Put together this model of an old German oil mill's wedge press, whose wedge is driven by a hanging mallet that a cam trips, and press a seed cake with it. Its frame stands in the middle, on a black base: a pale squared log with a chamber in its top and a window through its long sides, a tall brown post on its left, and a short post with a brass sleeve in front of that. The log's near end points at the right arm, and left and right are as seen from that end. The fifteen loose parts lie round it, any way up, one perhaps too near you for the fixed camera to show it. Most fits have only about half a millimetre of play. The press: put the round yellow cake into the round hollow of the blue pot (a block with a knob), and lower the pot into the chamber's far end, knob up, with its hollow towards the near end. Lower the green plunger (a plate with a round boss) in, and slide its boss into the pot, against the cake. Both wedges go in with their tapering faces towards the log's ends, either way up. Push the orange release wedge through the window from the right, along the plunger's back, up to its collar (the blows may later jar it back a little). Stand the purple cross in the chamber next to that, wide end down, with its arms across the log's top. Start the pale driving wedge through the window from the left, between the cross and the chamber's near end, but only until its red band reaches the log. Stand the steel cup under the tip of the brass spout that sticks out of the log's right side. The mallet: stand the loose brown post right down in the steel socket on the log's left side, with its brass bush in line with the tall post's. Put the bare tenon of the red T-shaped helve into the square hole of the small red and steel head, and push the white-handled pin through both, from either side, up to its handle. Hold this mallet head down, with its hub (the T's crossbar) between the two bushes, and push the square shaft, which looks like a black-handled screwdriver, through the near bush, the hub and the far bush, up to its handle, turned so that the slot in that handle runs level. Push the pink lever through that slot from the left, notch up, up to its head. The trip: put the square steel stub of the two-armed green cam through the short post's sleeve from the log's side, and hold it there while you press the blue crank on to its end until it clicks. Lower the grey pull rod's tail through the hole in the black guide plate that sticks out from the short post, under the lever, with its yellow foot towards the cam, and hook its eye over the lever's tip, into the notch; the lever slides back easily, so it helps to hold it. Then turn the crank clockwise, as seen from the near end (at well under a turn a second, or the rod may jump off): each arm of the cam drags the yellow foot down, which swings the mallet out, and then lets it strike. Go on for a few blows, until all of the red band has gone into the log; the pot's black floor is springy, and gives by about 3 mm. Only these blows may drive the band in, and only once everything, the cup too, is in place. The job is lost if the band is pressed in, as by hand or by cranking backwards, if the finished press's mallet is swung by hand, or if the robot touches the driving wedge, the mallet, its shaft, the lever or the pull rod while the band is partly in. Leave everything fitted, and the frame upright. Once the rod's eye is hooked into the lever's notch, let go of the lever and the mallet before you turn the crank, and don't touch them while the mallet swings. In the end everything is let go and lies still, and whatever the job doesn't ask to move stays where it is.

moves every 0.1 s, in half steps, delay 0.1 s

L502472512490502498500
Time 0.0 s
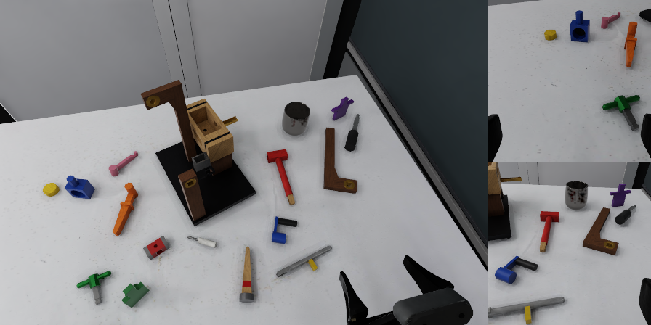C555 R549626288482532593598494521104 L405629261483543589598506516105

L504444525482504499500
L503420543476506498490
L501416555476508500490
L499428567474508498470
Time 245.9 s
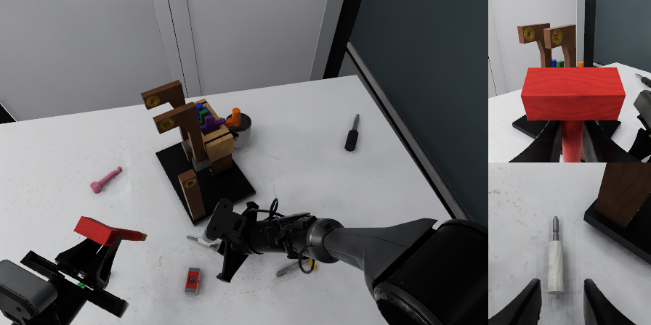C555 R481660309438574526536498593028 L448609295539505592592498461015

R481508495500494502500
R481506495499494504500
R481504493499496504500
R481504493
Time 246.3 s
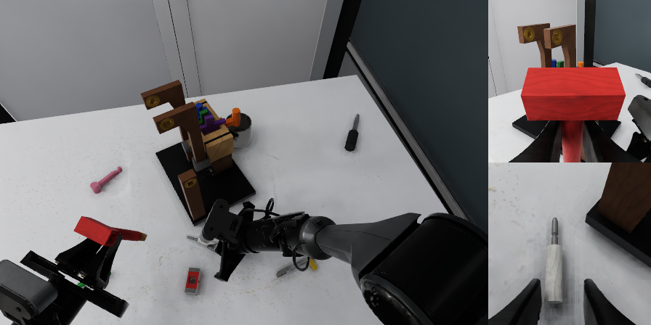C555 R480662310438574525534498594028 L448609295539505592592498461015

R481506495
R483504495
R487502494
R489498492
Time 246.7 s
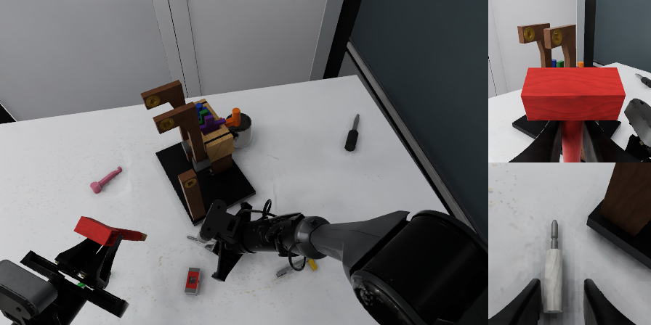C555 R479664310438574525535498594028 L448609295539505592592498461015

R490496490
R490496490
R490496490
R491496492
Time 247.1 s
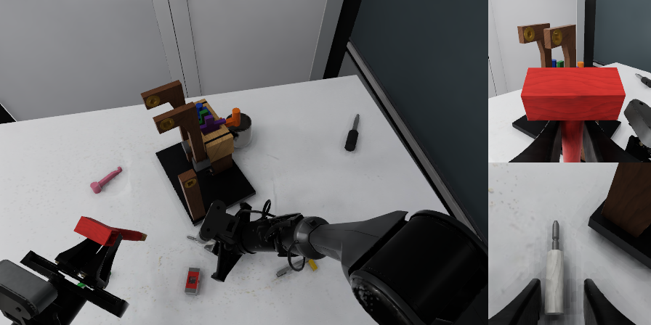C555 R478664310437574524534498594028 L448609295539505592592498461015

R495498495
hold
hold
hold
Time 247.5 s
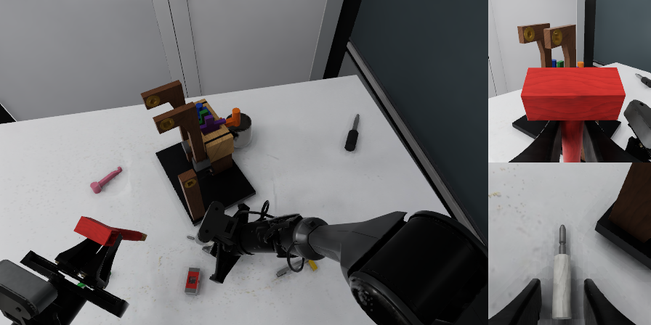C555 R477664309436573524533498594028 L448609295539505592592498461015

hold
R500500500500500500472
R500500500500500500472
R500500500500500500486
R500500500500500500490
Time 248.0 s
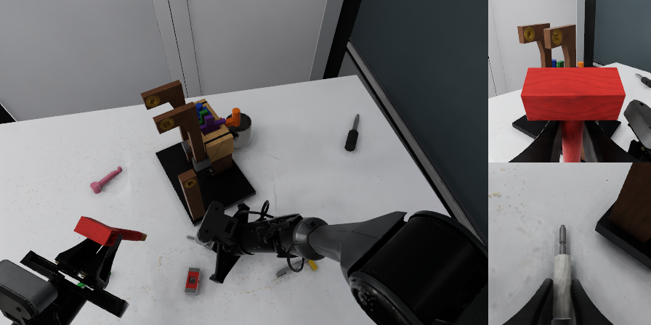C555 R477664309436573524533498594011 L448609295539505592592498461015

R500500500500500500490
R500500500500500500490
R501470496500498500490 L504492513500492500490
R503440492498496500490 L510482526502486498490
R506420491 L514476537505480497490
R529444474498492500490 L518484538500478498490
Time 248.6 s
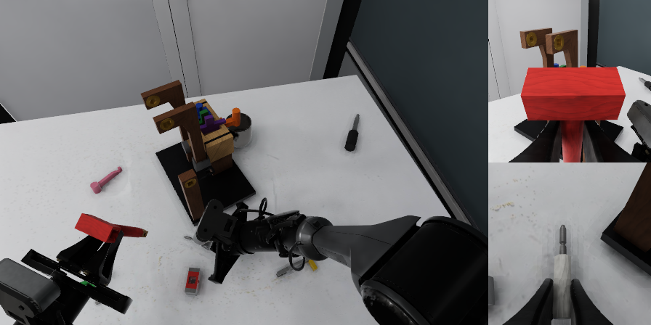C555 R476658307435573521531500595011 L449607296536503593593498464015

R549474460498486500490 L521492532496478497490
R562498444498480502490 L524496528494480499490
R560510431501478506490 L527504521490480498490
R557512426504478511490 L534512514488482500490
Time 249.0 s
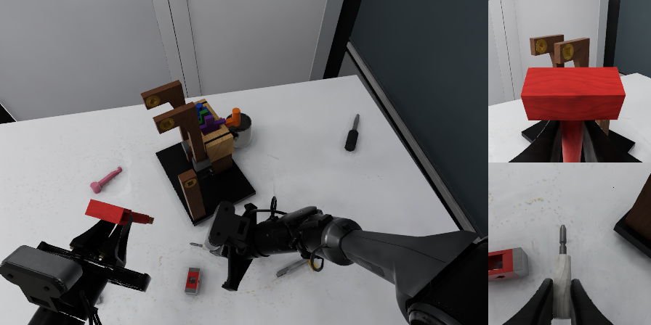C555 R483653301432572515523502597011 L452605301525503597597497475015

R548510433506480513490 L533518508486482502490
R529528446508484515490 L543532497479482505490
R516550456511488516490 L553544485473482506490
R507542473508494512490 L543538487477488504490
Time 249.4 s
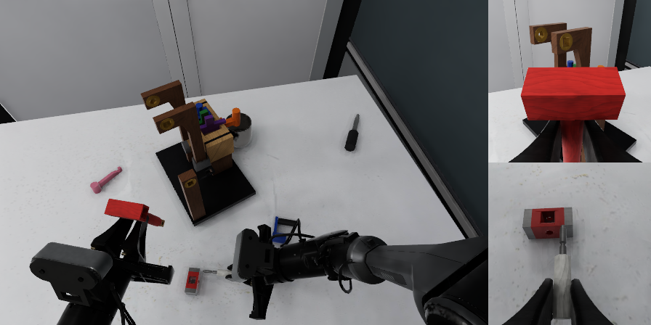C555 R489657289426567508511501599011 L458607301516511598599495485015

R506524489505500505490 L540544478477490504490
R503506496 L544550469475494506490
R501504496 L551554464473496506490
R503504494 L537542474479496507490
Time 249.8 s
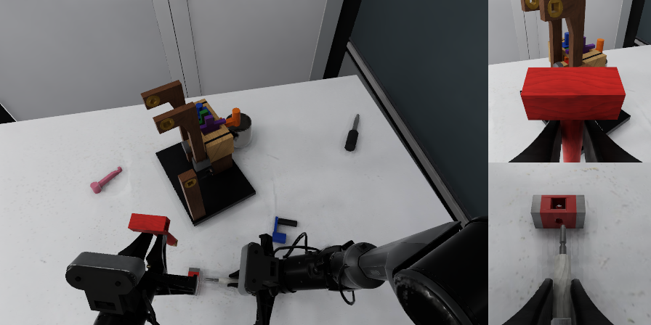C555 R490660288423563510510497599011 L464614297510524597600496491015

R503504492 L530540479485498504490
R503504494 L525540482489500504490
R503504496 L523538484489500502490
L520534487492500501490
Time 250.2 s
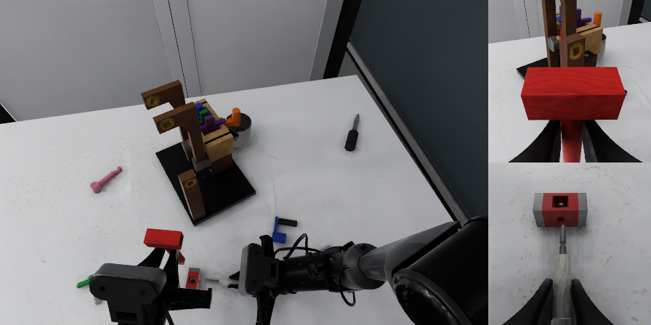C555 R490660287423564509510498599011 L468620293507532594600499493015

L518528489492500499490
L518524491
L518522491494500499490
L518522491
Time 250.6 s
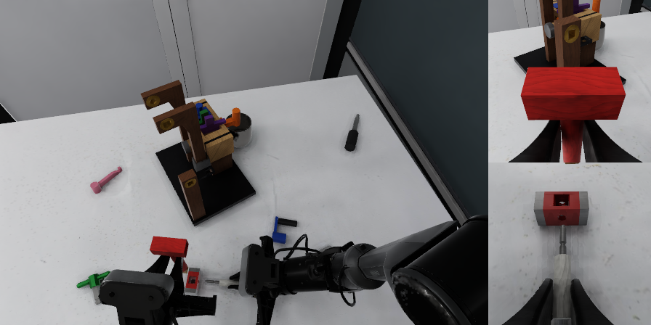C555 R490661287424564509510499599011 L469624291507536593600499493015

L515522492494500499490
L515520492
L513514496
L513510496
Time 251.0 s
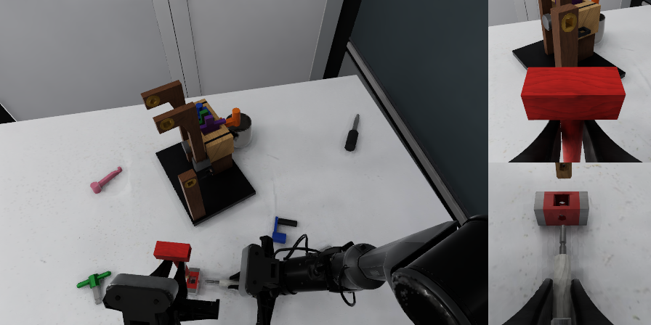C555 R490661287424564509510498599011 L470626290507537593600499493015

L511506498
L511506498
L511506498
L511506498
L510506500
L506504499
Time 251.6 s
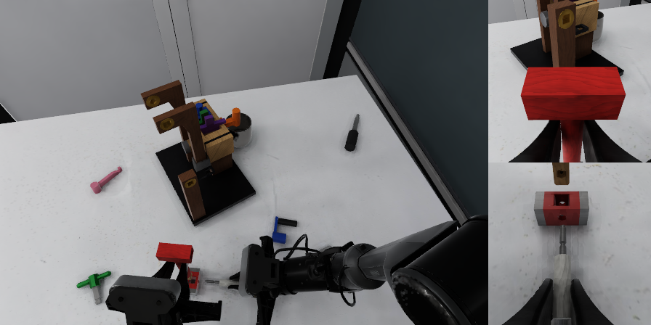C555 R490661287424564509510498599011 L471627290507538592600499493015

L504502501
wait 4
L500506500
L502510498
L502514498
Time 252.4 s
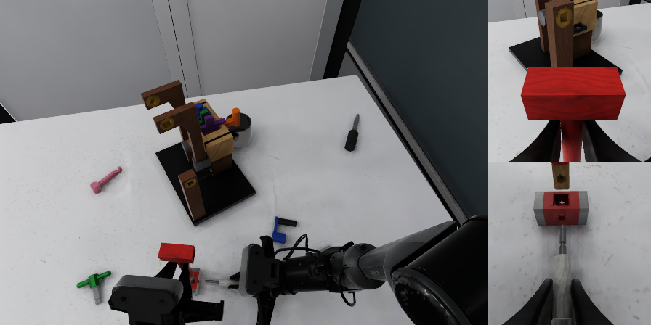C555 R490661287424564509510498599011 L471627290507538592600498493015

L502516498
L502512500
L502508500
L500506500
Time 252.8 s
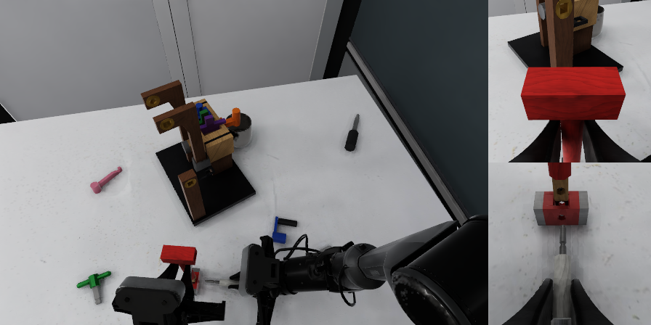C555 R490661287424564509510498599011 L472630290506539592600497494015

L498506500
L498506500
L496506497
L496506497
